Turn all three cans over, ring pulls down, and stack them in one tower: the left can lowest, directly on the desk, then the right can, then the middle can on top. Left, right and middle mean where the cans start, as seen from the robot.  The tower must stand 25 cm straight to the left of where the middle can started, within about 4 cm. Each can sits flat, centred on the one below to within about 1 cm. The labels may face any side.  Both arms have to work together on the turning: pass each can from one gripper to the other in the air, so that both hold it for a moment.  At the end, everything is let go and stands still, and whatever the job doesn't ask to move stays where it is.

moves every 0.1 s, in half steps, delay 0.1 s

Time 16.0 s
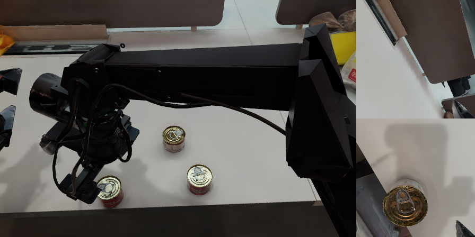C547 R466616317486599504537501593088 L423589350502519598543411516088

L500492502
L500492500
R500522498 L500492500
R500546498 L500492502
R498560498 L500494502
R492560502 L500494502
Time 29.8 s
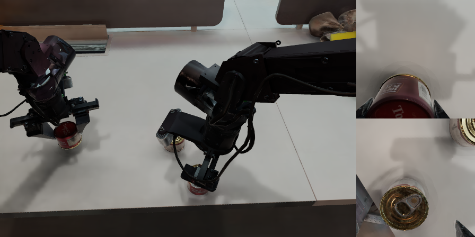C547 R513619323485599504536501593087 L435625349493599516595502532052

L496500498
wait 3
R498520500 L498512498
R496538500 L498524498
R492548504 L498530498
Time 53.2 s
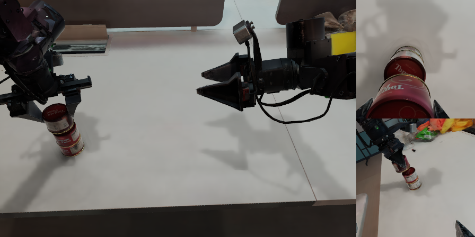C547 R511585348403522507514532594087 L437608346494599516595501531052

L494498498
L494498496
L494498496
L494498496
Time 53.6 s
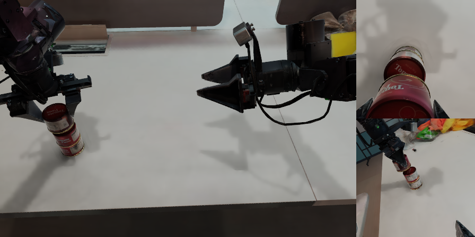C547 R511585348403522507514532594087 L437608347494599516595501531052

L494498496
L494498498
L496498498
hold
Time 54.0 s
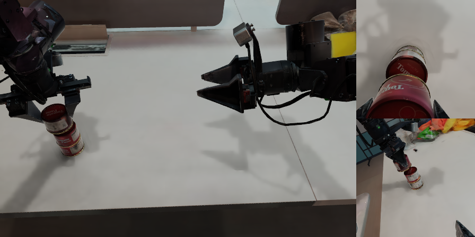C547 R511585348403521507514533593087 L436607346493599515595502531052

hold
L496508508
L493518516
L495524518
L495524514
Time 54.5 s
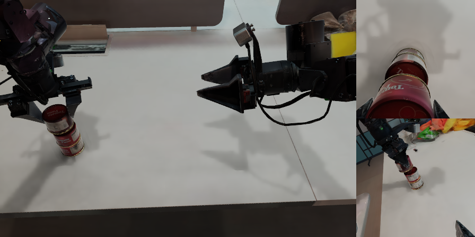C547 R511585348403521507513533593087 L436610348493599515595502532052

L498522508
L498518504
L498512502
L500510502
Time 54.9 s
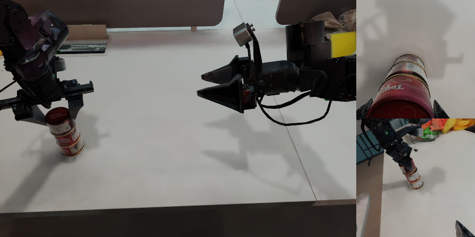C547 R511585348403521507513533593087 L435613349492599515595502532052

L500506502502500500514
L500504500
L498504500500500500516
L498502500500500500507
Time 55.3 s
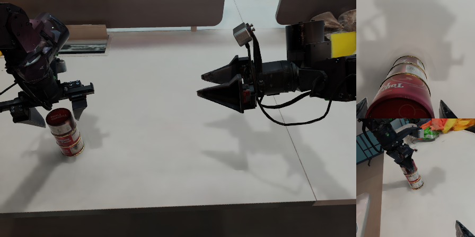C547 R511585348403521507513533593087 L435614349493598516595502532068

L500490498500500500520
L500480496500500500517
L500458490500500500509
L503444486
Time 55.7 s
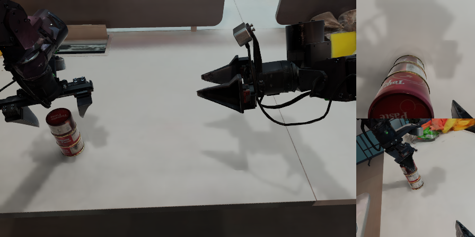C547 R511585348403521507513533593087 L435610349493598516595502532086

L503436484
L501436482
L499448484
L501460486
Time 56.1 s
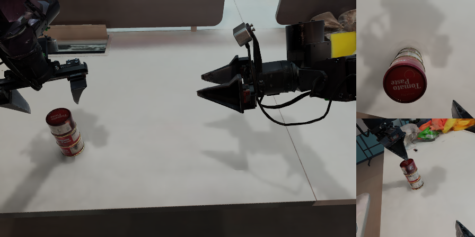C547 R511585348403521507513533593087 L436598347493598517595501532087

L500482490
L498494492
L498500496
hold
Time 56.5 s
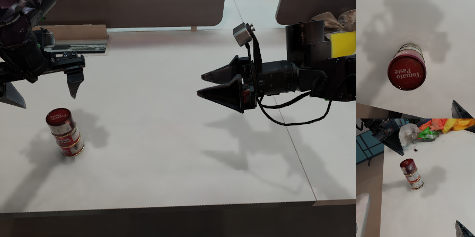C547 R511585348403521507513533593087 L436596346493598516595502532087

hold
hold
hold
hold
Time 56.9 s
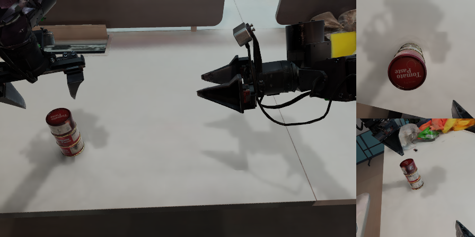C547 R511585348403521507513533593087 L436596346493598516595502532087

hold
hold
hold
hold
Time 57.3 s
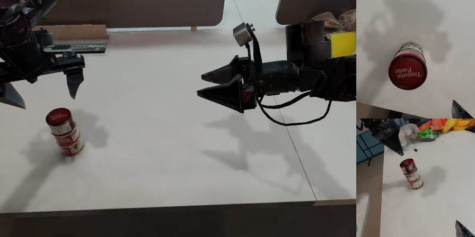C547 R511585348403521507513533593087 L436596346493598516595502532087

hold
hold
hold
hold
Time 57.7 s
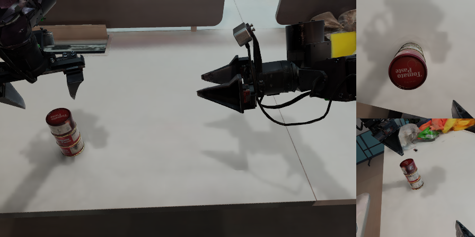C547 R511585348403521507513533593087 L436596346493598516595502532087

done
